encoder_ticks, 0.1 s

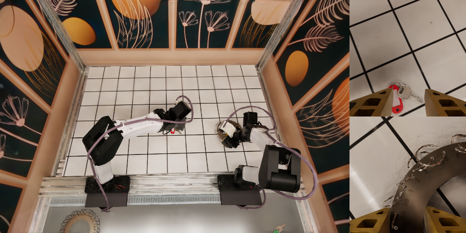R joints -8 74 28 -32 -26 -61, 216 -268 31, 25 39 -89, 82 -58 -3, 29. L joints -54 104 70 -25 -15 -26, 296 -27 99, 50 -25 -83, -41 -91 2, 28. Camera -154 14 957, 48 -2 -88, -2 -100 2
1960,2887,2369,1679,1753,1359,29,1437,3235,2849,1762,1875,1751,28

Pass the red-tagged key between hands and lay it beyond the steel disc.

1938,2925,2358,1726,1733,1320,18,1387,3297,2924,1645,1742,1509,28
